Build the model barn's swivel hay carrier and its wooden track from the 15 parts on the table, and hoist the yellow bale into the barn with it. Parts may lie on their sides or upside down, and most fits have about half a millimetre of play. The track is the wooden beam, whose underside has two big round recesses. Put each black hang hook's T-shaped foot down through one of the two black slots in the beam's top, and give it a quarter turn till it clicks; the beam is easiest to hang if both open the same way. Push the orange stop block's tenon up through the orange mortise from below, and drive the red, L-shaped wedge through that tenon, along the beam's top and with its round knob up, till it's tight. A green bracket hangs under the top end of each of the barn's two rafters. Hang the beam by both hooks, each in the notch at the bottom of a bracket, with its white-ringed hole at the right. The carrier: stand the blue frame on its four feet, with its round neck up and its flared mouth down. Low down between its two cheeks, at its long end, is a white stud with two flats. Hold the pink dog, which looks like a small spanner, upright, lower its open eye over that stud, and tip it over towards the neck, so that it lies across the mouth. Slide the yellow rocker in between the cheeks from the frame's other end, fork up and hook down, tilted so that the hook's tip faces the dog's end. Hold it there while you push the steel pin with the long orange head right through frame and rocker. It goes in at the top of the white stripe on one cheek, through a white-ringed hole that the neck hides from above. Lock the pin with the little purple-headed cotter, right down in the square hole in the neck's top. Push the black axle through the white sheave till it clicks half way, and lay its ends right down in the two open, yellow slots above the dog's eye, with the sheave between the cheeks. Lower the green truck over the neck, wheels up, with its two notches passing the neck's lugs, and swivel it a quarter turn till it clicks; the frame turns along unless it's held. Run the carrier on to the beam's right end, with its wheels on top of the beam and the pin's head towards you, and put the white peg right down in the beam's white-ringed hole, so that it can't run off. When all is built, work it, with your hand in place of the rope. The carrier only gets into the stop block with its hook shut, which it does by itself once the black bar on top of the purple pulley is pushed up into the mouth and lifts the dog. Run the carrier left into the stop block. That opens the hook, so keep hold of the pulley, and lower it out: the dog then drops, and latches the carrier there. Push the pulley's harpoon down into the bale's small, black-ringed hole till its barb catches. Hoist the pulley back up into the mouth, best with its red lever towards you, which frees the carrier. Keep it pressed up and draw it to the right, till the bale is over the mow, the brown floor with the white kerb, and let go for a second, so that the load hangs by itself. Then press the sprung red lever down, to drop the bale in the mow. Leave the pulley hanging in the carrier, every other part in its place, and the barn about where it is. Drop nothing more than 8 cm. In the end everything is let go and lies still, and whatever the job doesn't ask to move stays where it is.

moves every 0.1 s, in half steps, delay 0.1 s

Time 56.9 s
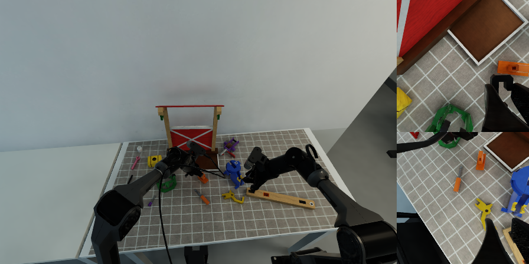C549 R545679346445581522554515583021 L496702369515592535578511438024

R424406474487532557500 L552406494569544482490
R428424486488526551500 L554404475567544480490
R430440497489522546500 L554402462569546479490
R438472511494516532500 L554402445565546477490
R446498518495512521500 L552402432564546475490
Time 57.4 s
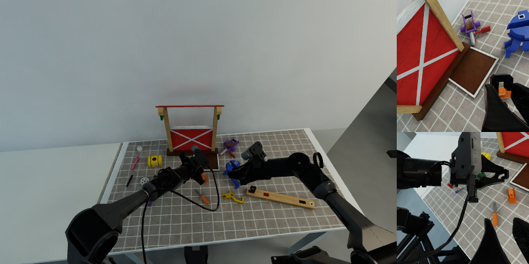C549 R528661341424559527558541571022 L506688365540567562559533426024

R469512518497508510500 L544408425557542476490
R486518515498506501500 L536414421552540476490
R498516511 L528424430543532478490
R500514507 L521434435537528480490
R502516506 L512450459525516487490
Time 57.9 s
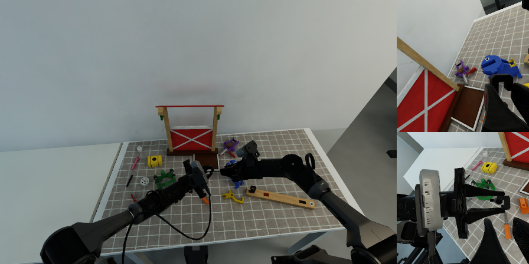C549 R523660343421554530557546568022 L514675350566538565544550426024

R503514508 L507464480516508491490
R503516508 L502474493509502496490
R503516508 L499478498505500496490
R503516508 L497480500504500495490
R503516508 L497480500504500495490
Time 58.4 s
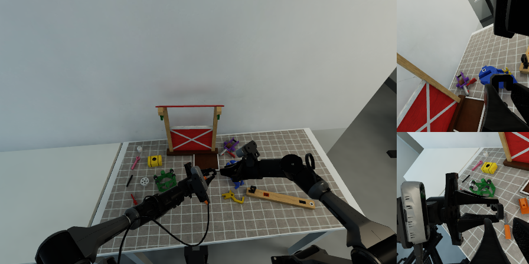C549 R522660343421554530557546568022 L515672346571532563541555427024

R503516508 L497480500
R502512506 L496480501504498495490
R502508503 L497480502504498495490
R501504502 L497480502504498495490
L497480502504500495490
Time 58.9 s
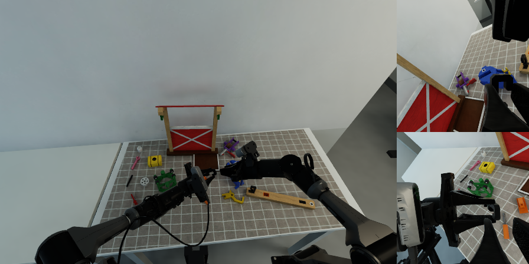C549 R523661344422554530558546567022 L515672346571532563541555427024

L497480500
L497480500504498495490
L497480502504498495490
L495480504504498495490
L497480502502498493490
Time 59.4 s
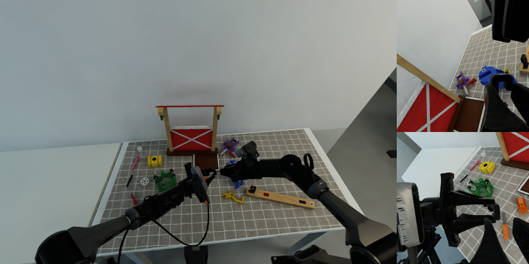C549 R523662344422555530558546567022 L515672346571532563540555427024

L497480502502498493490
L497480502
L497480502
L496482501
L496484501
L497486502
L497486502
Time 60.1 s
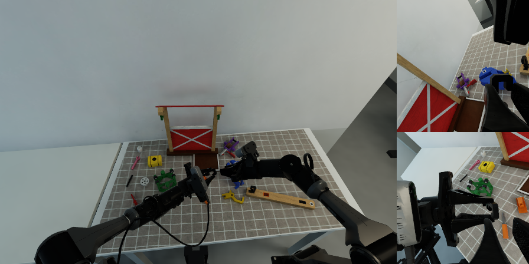C549 R523662344422555530558546567022 L515672346571531563541555427024

L497486502
L497486502
R488514504500500503500 L497486502
R479524508 L497486502
R473528510499500506500 L498488501
R477518509499500506500 L498492501
R480512507499500506500 L498494501
R482508506
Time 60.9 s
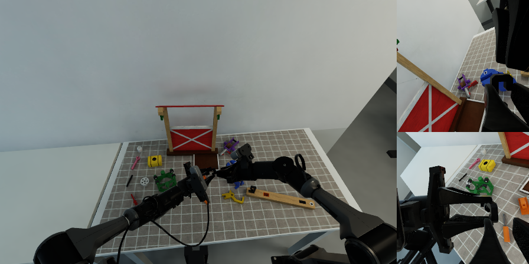C549 R519667345422554530558546568022 L515670346571529564542554428024

R484508505
R485506506499500506500
R485504506
R483502507
R484498505
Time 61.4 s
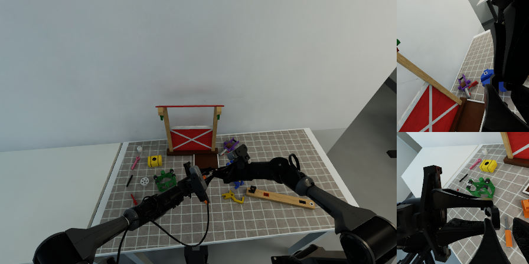C549 R517670346421553529557547568022 L515670346571529564542555428024

R488496504
R492494503
R494492502
R494492502
R494492502
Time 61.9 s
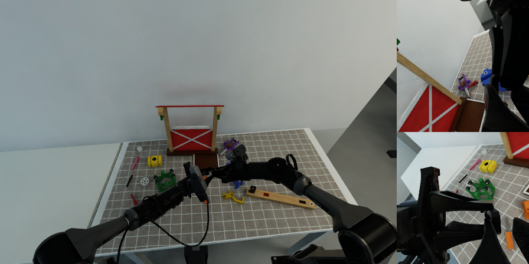C549 R515670347421553530557547567022 L515670346571529564542555428024

R494492502
R494492502
R494492502
R496492501
R498492501
R498492501
R500494500
R500494500
R500494500
R500494500
R500494500
R500494500
R500494500
R500494500
R500496500
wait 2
R500498500501500502478
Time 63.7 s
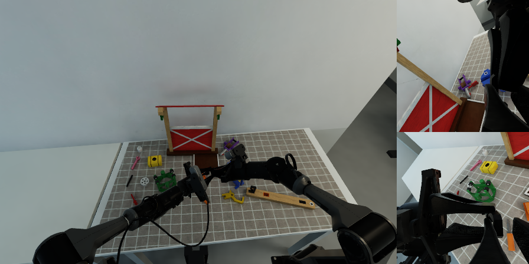C549 R515670347420553530557547567022 L515670346571529564542555428024

R500498500501500502478
R502500503502502499491
R505502504502502499494
R505502504502502499494
R504502502502502499494
R504502502
R505502504
R505502504
R505502504
R504502502
R504502502
R504502502
R504502502
R504502502
R504502502
R504502502
R504502502
R504502502
R504502502
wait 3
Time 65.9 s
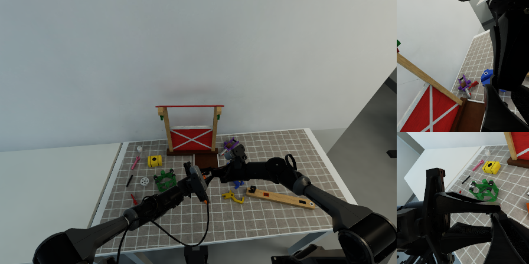C549 R514669346420552529555548568008 L515670346571529564542555428024

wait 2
L500502500498500501514
L500502500498500501511
L482498489498500501509
R492498493 L463494477500498503500
R491498487497496502494 L455496469
R492498489497496502494 L455508466499500508500
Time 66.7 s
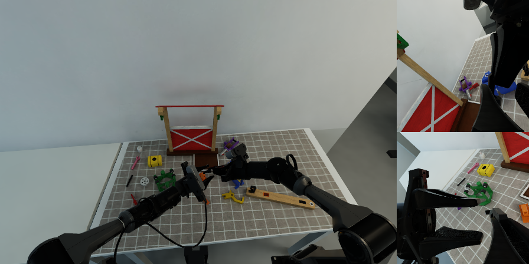C549 R516670348421552533558546567008 L513666344572526564545553428034

R492498489 L469518478497500510500
R490496490 L482522489498500511500
R530510493495500494494 L489524496498498511500
R566524496492506486494 L492524499498498511500
R610540501488514477494 L492524499498498511500
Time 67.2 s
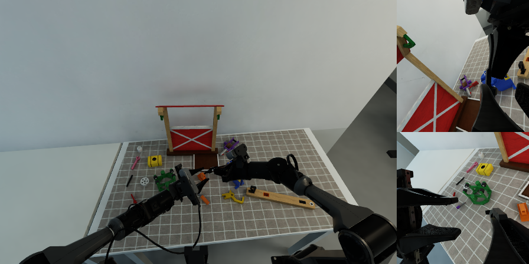C549 R519671349423554533560544567008 L509664341572526564545553428034

R631548503484520472494 L492524499497498510500
R644550500479526468494 L492522499499498508500
R649552497478530467494 L492522499499500508500
R651552493473534467494 L492522499499500508500
R653552489472538469494 L494520499499500508500
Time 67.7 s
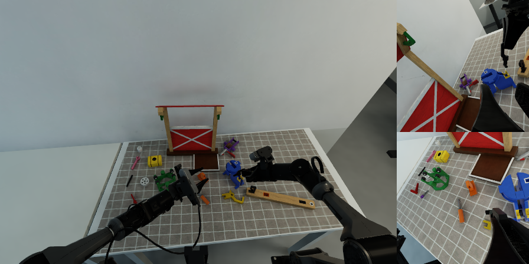C549 R549680352444572541580534550008 L509665341572527564545553428034

R653550482471542471494 L496518498499500508500
R654548476471544471494 L496518498499500508500
R653548469470546473494 L494518499499500508500
R654548463468548474494 L494518499500500510500
R652548457468550477494 L494518499502500509500
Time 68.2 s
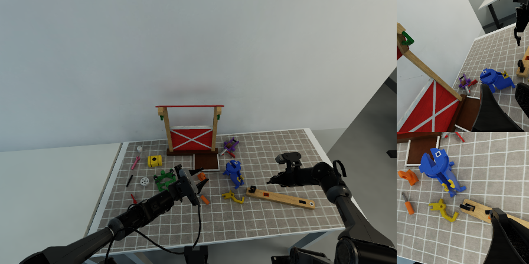C549 R582689349475588540596520518008 L509665341572527564545552427034

R648550455469552478494 L494518499502500509500
R630554457473546483494 L494516499502500509500
R613556461476542488494 L494518499500498507500
R580558473484530492494 L494518499500498507500
R555562484488520494494 L493518500499500508500
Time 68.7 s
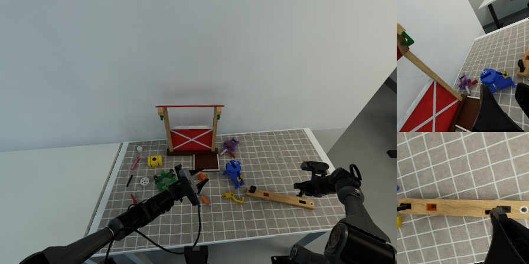C549 R610698340500596529599505485008 L508665341572527564545552428034

R527544493493510498494 L494518499499500508500
R512526496496506501494 L496518498499500508500
R502510499 L494516499502500509500
R497506500 L494516499502500509500
R497508500 L494516499502500509500
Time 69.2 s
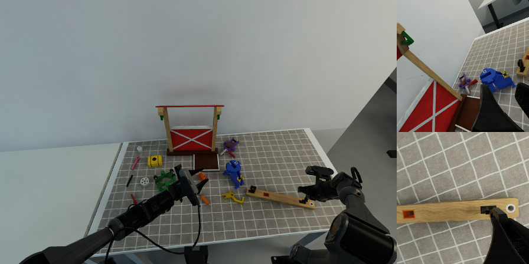C549 R616704339504597526598502478008 L509666341572527564545552427034

R497508500 L494516499500500507500
R497506500 L494516499500500507500
R497506500 L496516498500500507500
R497506500 L496516498500500507500
R497506500 L496516498502500509500
R497506500 L494516499502500509500
R497506500 L494516499500500507500
R497502500 L494516499500500507500
L496516498500500507500
L496516498500500507500
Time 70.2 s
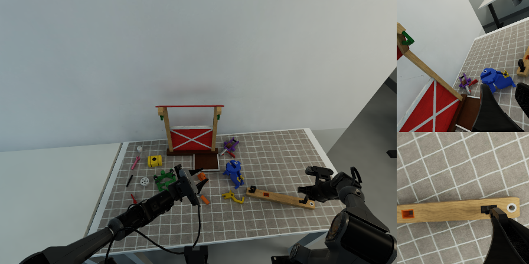C549 R616705339503597525598502478008 L508665341572527564545553428034

L496516498500500507500
L496516498500500507500
L494516499500500507500
L494516499500500507500
L496516498500500507500
L496516498500500507500
L496516498500500507500
L494516499500500507500
L496516498502500509500
L496516498500500507500
R495504504 L496516498500500507500
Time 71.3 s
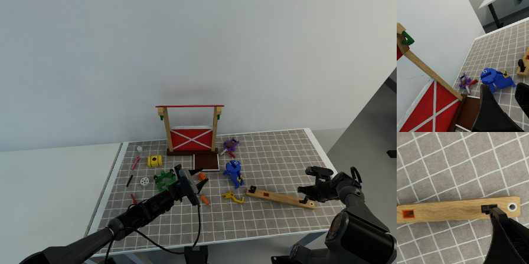C549 R616705338503597525597503477008 L508665341572527564545553428034

R492506506502502499494 L494516499499500508500
R495504506 L494518499499500508500
R500504503 L494516499500500507500
R500504500 L494516499502500509500
R500504500 L494516499502500509500
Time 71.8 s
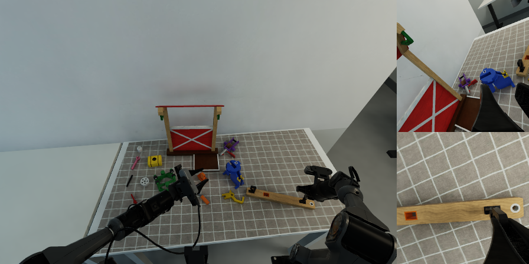C549 R615705339503597525597503476008 L509666340572527564544552427034

R500504500 L494516499502500509500
R502504499 L494516499500500507500
R502504499 L494516499500500507500
L494514499500500507500
L497514500500500507500
L497514500500500507500
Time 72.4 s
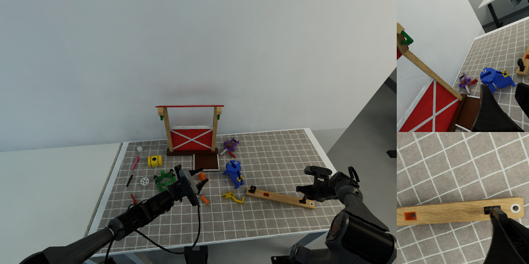C549 R615705339503597525597503476008 L508666341572528564544553427034

L496514498500500507500
L496514501499498506500
L497514500499498506500
L496514501499498506500
L494514499499500506500
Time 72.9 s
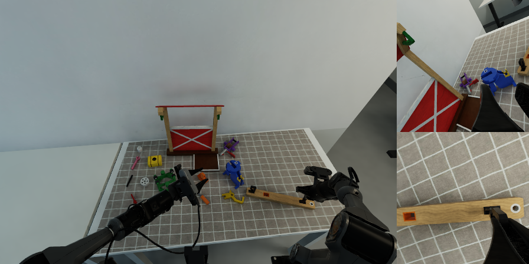C549 R615706339503597525597503476008 L508666341571527564545553428034

L496516498498500507500
L498516497498500507500
L498516497499500506500
L496514498499500506500
L496514498499500506500
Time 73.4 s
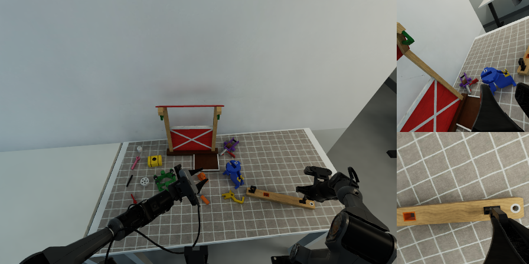C549 R615706339503597525597503476008 L508666341571528564544553428034

L497514500
L497514500
L497514500
L498512497
L498512497
R501502502 L499514498
R503506500 L499514498
R503510500 L498512497
R503512500 L496512498
R502514499 L497512500
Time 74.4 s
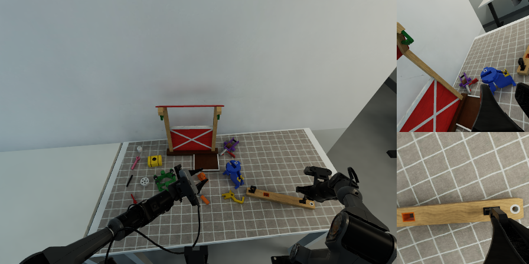C549 R615706339504597525597502476008 L508666341572528564544553428034

R502514499 L497512500
R498510501 L499512498
R497508502 L499512498
R496506501 L499512498
R499504498501504502494 L497512500
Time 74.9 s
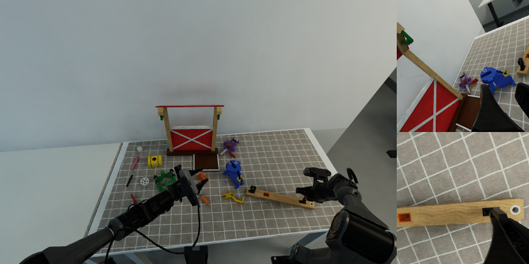C549 R615708339505597525597501477008 L508666341572528564544553428034

R503504500 L497512500
R505502504 L497512500
R502502506 L497512500
R499504508 L497512500
R498508507 L497512500
R497512502500500503494 L498512497
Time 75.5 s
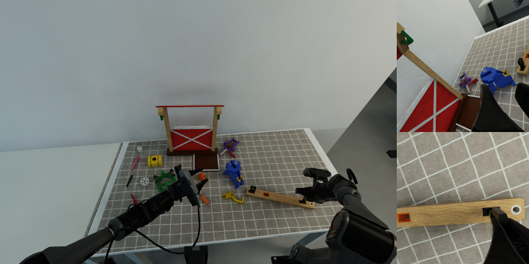C549 R615708339504597525597502477008 L508666341572528564544553428034

R497518502 L499512498
R497520502 L499512498
R497518502 L497512500
R497518502 L497512500
R498520501 L497512500
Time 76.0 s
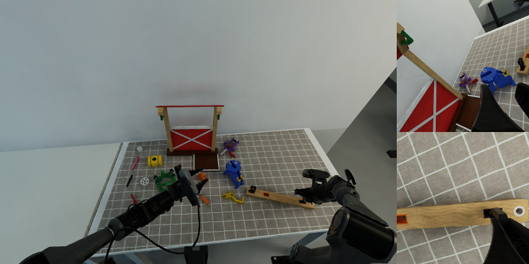C549 R615711339504597525597502477008 L508666341572528564544553428034

R498520501 L497512500
R497514502 L497512500
R496510501 L499512498
R496508501 L499512498
R497508500 L497512500
R497508500 L497512500
R497508500 L497512500
R496508501 L499512498
R496508501 L497512500
R497508500 L497512500
R497508500 L497512500
R497508500 L499512498
R497508500 L499512498
R497508500 L499512498
R496508501 L497512500
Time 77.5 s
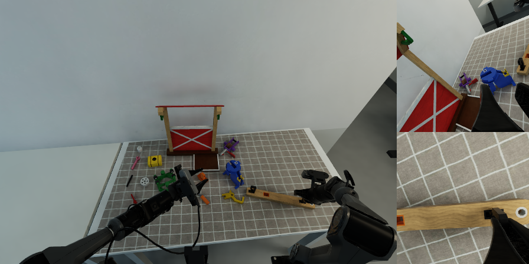C549 R615712339504597526597502477008 L508666341572528564544553428034

R496508501 L497512500
R497508500 L497512500
R497508500 L497512500
R497508500 L497512500
R497508500 L499512498
R497508500 L499512498
R497508500 L497512500
R497508500 L497512500
R497508500 L497512500
R496508501 L499512498
R496508501 L497512500
R497504500500514503494 L497512500
R500500500501526502494 L497512500
R498500501501542502494 L497512500
R497500502500550500494 L499512498
R498500501501558502494 L497510500
R498500501501560502494 L497510500
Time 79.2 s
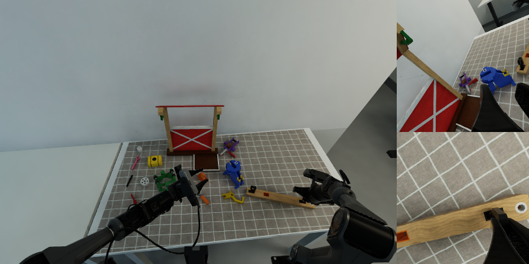C549 R615712339509597524590502457008 L508666341572528564544554428034

R498500501501562502494 L497510500
R498502501500562503494 L497510500
R498502501500564503494 L497510500
R500502500500564503494 L497508500
R500500500498566501494 L497508500
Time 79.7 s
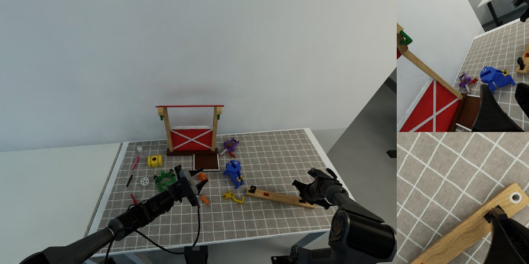C549 R614712339519596519564502424008 L508666340572528564543554428034

R500500500498568501494 L497508500
R500502500498570501494 L497508500
R501500502498570501494 L497508500
R501500502498570501494 L497508500
R501500502498570501494 L497508500
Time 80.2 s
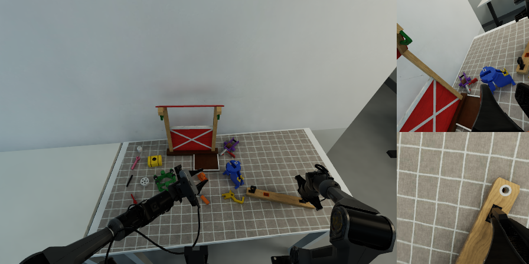C549 R614712340525597508523503403008 L508666340572528564543554428034

R500500500498564501494 L497508500
R500500500498560501494 L497508500
R500500500498550501494 L498506501
R500500500498542501494 L498506501
R500500500498526501494 L498506501
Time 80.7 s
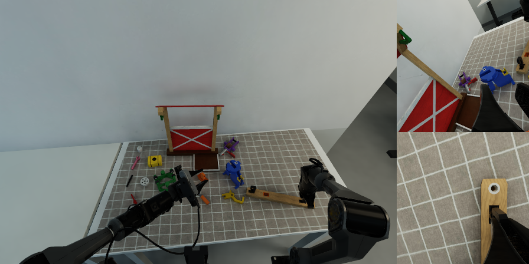C549 R614712340526597498483503401008 L508667340572528564543554428034

R498500501498514501494 L498506501
R498500501498506501494 L498506501
L498506501
L498506501
L498506501
L500504500
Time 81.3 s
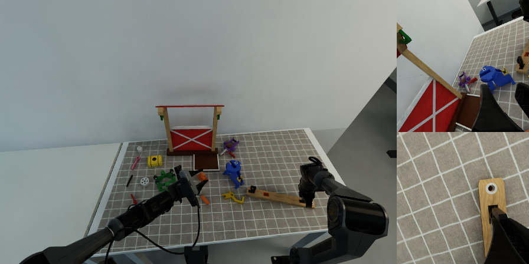C549 R613712340525597497476503403008 L508667340571529564543554428034

hold
hold
hold
hold
hold
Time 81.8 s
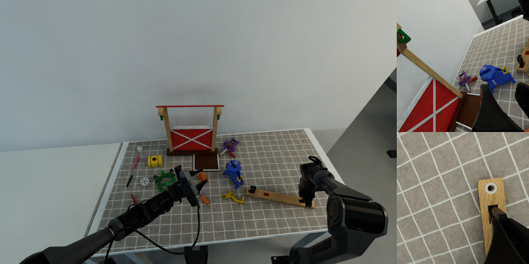C549 R613712340525597495475502403008 L508667341571529564543554428034

R500500500500500500514 L476502511490486497500
R500500500500500500511 L453502520481474494500
R494476502500500500507 L422508525470460493500
R490448503502498499500 L405514526461452491500
R479428508500490500500 L394522521456448490500
R470416510500484500500 L389528515453448490500
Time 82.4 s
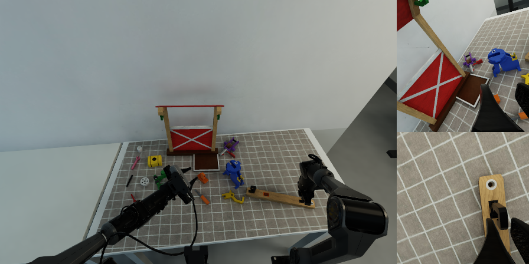C549 R612709341524597496475502403018 L496670344557540572559541431034

R451426524497464502500 L391528504453450490500
R435436536494446505500 L392530495452450488500
R423450544495432506500 L397530484450450490500
R418458548495426506500 L399530478450450490500
R416472545494424505500 L401528471450452490500
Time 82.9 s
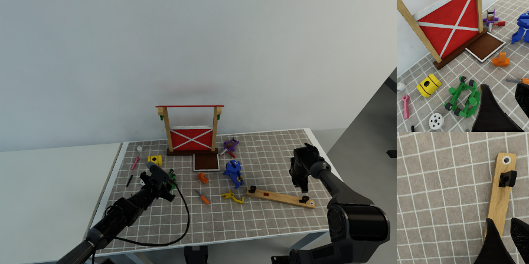C549 R600696349521598502504501400018 L473679344532564570583516447034

R415478543494422505500 L403526467453454490500
R412484540495422504500 L412522468457458492500
R410486539497422502500 L420518472462462496500
R407488536498422501500 L427510482471470501500
R405490533498422501500 L433508490478474504500
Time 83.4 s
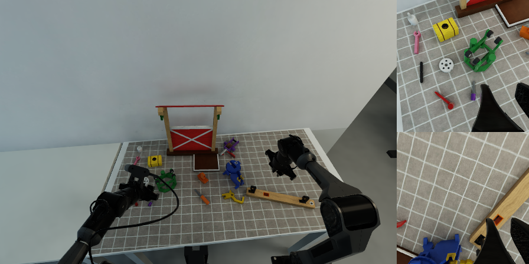C549 R581692359514599509554500416018 L453686338515583553596499474034

R404492528501422502505 L458504496486484505500
R402494525501422502505 L480500503494492502500
R401498521503422500500 L492496506
R399498522506422501500 L496496508
R397500519507422500500 L498496507
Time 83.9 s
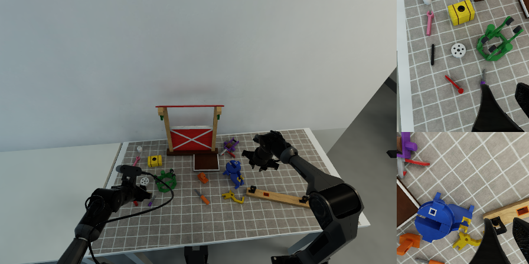C549 R561692364506599513589501455022 L447687336510587548598498482034

R393500517508422501500 L498494507
R390504512510422503500 L498496507
R390506509510422503500 L498496507
R388510506511422502505 L498494507
R387514502514422502505 L498494507
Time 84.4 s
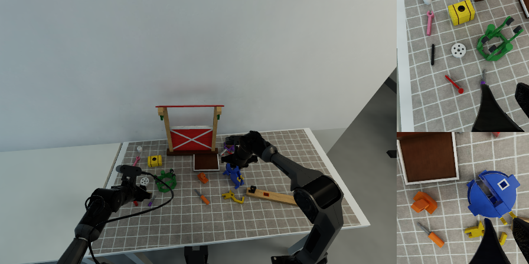C549 R540695367496599516600503507023 L447687336510587548598498482034

R386518497514424502500 L498496507
R386522494515426504500 L498496507
R396528494514434502500 L498494507
R405532496515440504500 L498496507
R428536501512456503500 L498496507
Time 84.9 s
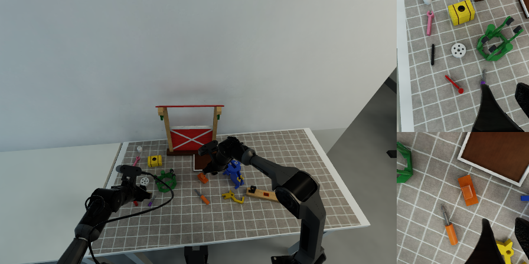C549 R517702365486598517584503554027 L447687336510587548598498482034

R445538506510468503500 L498494507
R469522508507484502500 L498496507
R484506509507492502500 L498496507
R494492509507496502500 L498496507
R497488510507496502500 L498496507
